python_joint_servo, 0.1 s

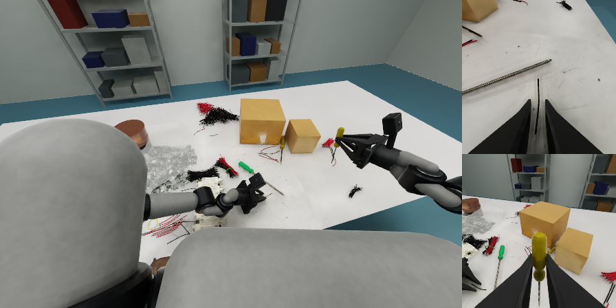R joints -40 100 -75 -119 66 -39 -18, 444 -273 245, 80 58 -17, 59 -81 -1, 17. L joints -26 45 -75 -106 25 1 -5, 372 -59 13, 30 -83 -48, -94 -34 0, 18. Torso joints 613. Base. Camera 61 58 573, 69 1 -73, 2 -100 1
right.servo_j([-0.707, 1.751, -1.308, -2.075, 1.154, -0.688, -0.322])
right.gripper.move(0.017)
left.servo_j([-0.447, 0.791, -1.302, -1.853, 0.430, 0.015, -0.090])
left.gripper.move(0.018)
torso.move(0.613)
base.move(0.000, 0.000, 0.000)

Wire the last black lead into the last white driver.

right.gripper.move(0.000)
left.servo_j([-0.443, 0.783, -1.299, -1.845, 0.425, 0.012, -0.090])
